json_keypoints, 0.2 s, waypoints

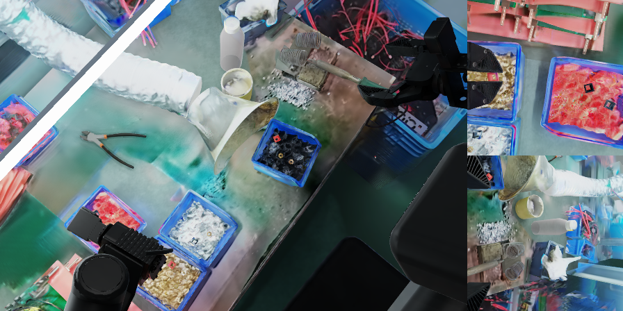R 342 -334 237, 80 13 -58, 16 -99 0, 108. L 399 246 97, 6 2 -100, 25 -97 0, 13. Camera 176 227 1117, 24 -25 -94, -72 -69 0
{"right": {"points": [246.1, -349.8, 307.0, 332.4, -271.0, 237.3, 352.5, -397.4, 237.0]}, "left": {"points": [391.5, 244.4, 217.0, 402.8, 230.0, 97.2, 394.6, 262.5, 97.2]}}

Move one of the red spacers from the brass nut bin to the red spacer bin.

{"right": {"points": [246.1, -349.6, 307.1, 332.4, -270.8, 237.3, 352.5, -397.2, 237.1]}, "left": {"points": [421.6, 241.4, 220.5, 431.1, 232.2, 100.8, 428.7, 252.1, 100.7]}}
